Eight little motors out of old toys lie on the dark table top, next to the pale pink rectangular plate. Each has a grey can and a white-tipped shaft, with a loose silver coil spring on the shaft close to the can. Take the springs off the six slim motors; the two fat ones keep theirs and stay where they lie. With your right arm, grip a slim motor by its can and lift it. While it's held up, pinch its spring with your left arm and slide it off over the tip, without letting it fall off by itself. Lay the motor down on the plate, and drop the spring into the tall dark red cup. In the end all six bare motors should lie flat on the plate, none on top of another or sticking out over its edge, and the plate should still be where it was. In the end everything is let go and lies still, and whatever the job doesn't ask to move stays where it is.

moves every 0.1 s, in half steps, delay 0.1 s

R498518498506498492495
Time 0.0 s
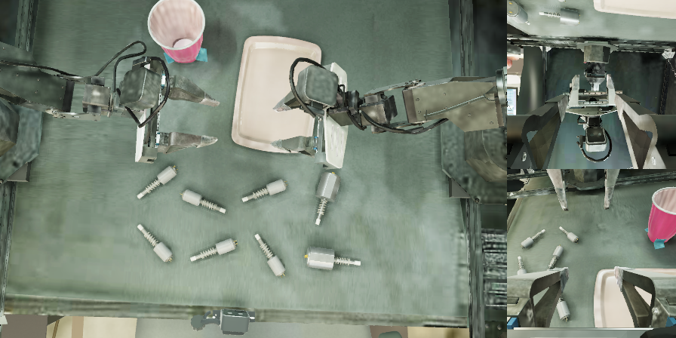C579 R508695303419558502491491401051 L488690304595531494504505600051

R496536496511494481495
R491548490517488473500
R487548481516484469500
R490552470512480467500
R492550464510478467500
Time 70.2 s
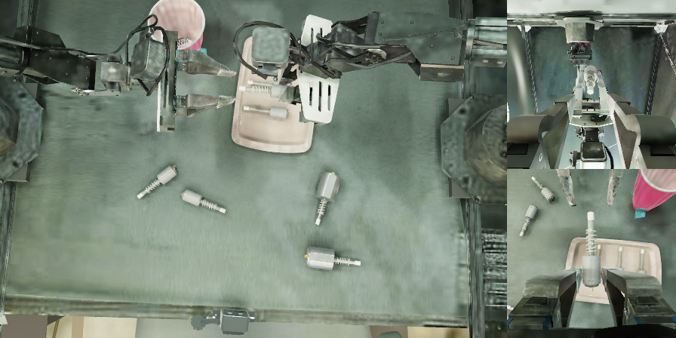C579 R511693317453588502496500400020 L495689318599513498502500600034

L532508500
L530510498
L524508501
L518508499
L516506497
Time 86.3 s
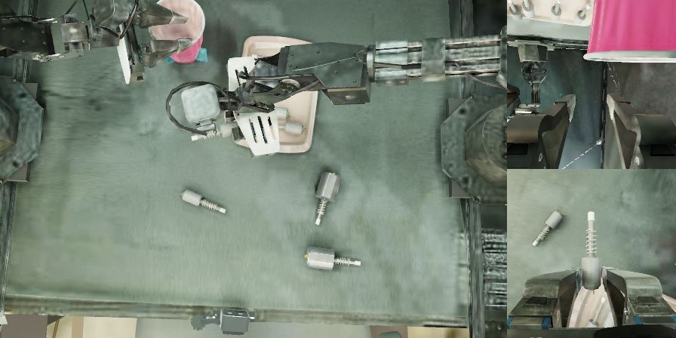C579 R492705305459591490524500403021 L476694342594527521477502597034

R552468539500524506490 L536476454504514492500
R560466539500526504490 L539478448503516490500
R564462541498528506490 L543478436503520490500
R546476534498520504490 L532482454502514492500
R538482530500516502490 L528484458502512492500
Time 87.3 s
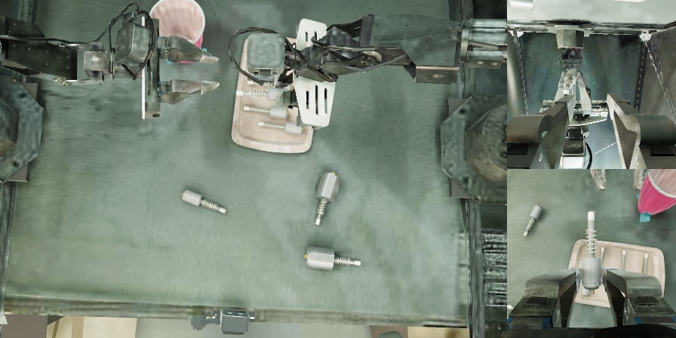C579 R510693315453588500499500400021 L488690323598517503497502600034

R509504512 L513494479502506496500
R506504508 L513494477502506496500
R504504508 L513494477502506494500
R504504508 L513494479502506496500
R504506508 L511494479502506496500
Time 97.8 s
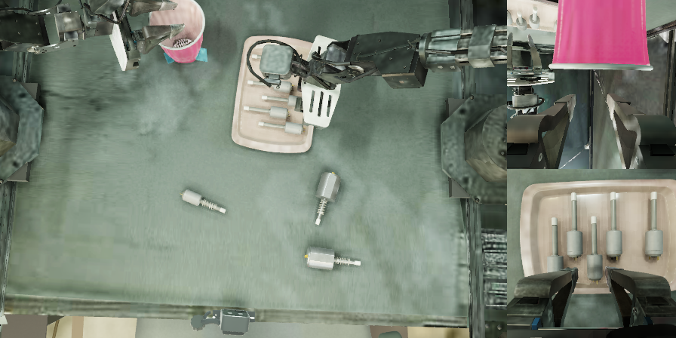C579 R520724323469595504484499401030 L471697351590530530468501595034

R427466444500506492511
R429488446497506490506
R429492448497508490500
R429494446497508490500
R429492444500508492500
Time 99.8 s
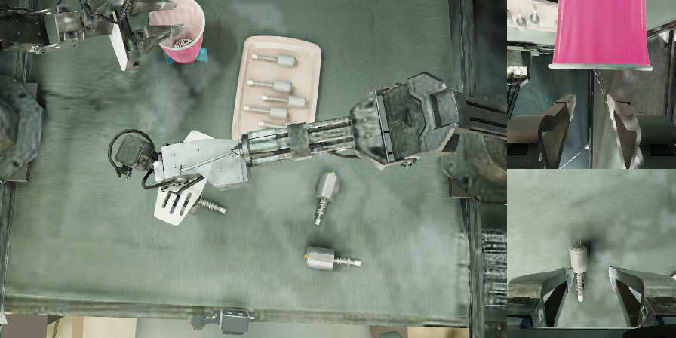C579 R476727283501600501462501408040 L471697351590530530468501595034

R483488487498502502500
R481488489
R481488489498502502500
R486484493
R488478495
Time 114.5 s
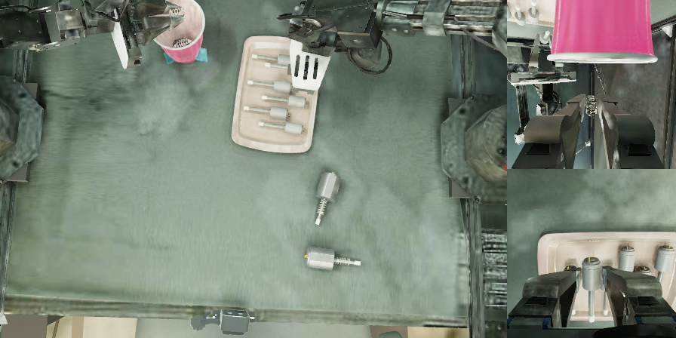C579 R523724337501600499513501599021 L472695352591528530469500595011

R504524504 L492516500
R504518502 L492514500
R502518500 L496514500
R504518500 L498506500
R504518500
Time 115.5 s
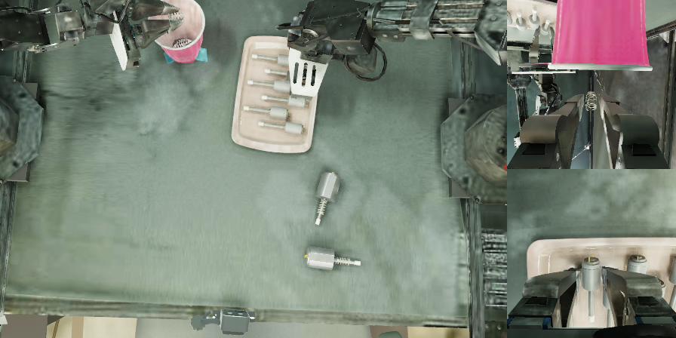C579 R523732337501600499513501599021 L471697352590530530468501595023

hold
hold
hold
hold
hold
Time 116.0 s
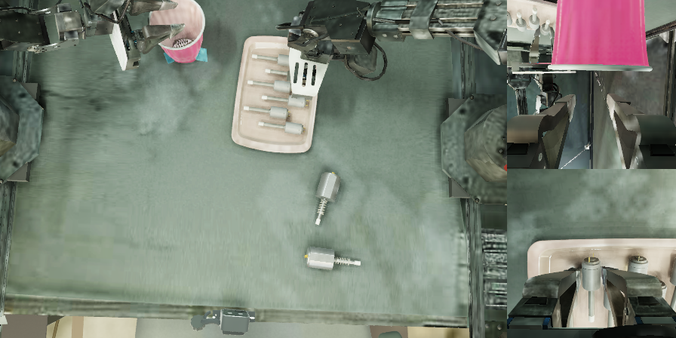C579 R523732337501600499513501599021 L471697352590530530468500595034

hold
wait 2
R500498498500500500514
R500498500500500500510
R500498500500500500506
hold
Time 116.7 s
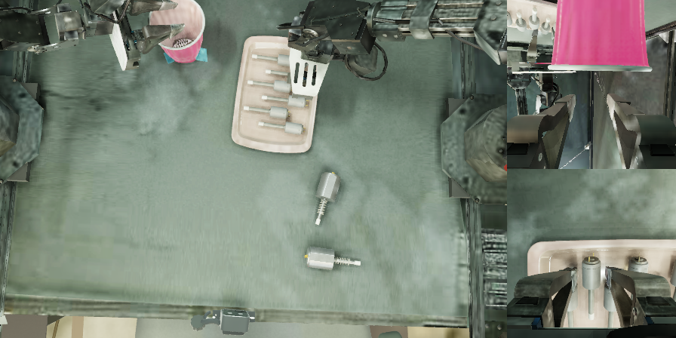C579 R523732337501600499513501599030 L471697352590530530468500595034

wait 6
R498468500 L482494495
R500440500 L463488488
R494436500 L465488490
R502440502 L464492496
R508446502 L466494496
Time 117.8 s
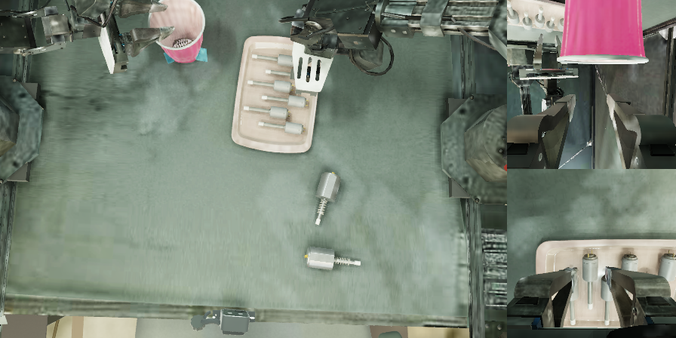C579 R525725337503600498513502599030 L466695349591530529470500595034

R512448499 L468496498
R512456499 L474496497
R512468499 L478498499
R512476499 L482500501
R512482499 L484502501
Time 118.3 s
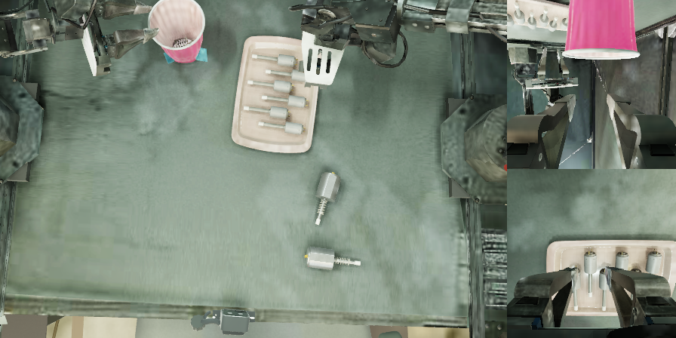C579 R527716337501600499513501599030 L461693347591529529470500595034

R512486499 L486502503
R512486499 L486504501
R512488499 L486504503
R512488499 L488502503
R510492499 L490504505
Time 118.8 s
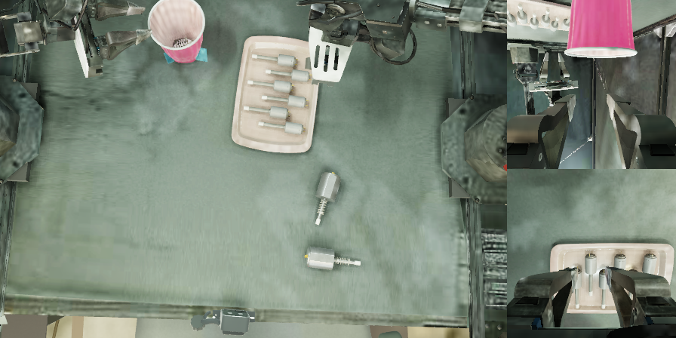C579 R530713337501600499513501599030 L458692346591529529470500595034

R506496500 L494504506
L496506506
L496506506
L498504506
L498506506
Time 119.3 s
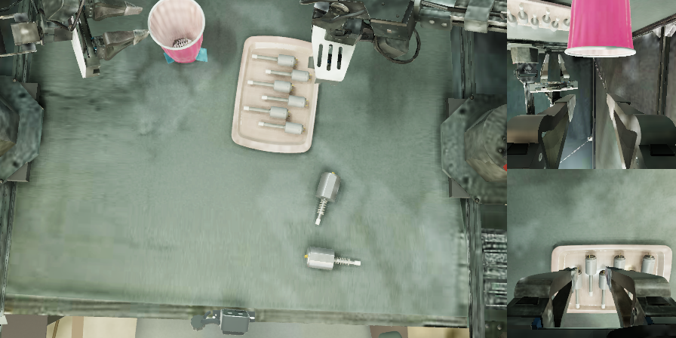C579 R531712337501600499513501599030 L458692346591529529470499595034

L498504506
L498504504
hold
hold
hold
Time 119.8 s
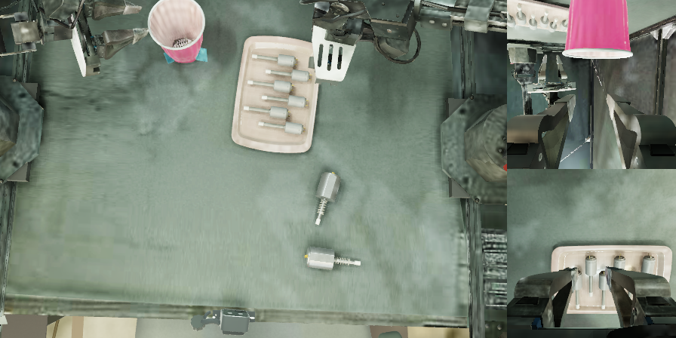C579 R531712337501600499513501599030 L457692347591530530469500595034

hold
hold
hold
hold
hold
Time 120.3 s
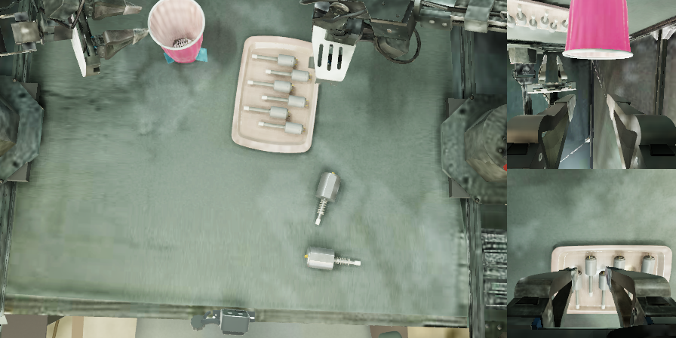C579 R531712337501600498513501599030 L457692347591530530469500595034

hold
hold
hold
hold
hold
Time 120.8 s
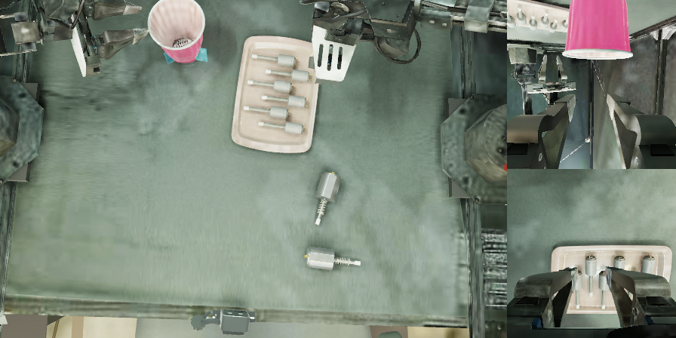C579 R531712337501600498513501599030 L457692347591530530469500595034

done
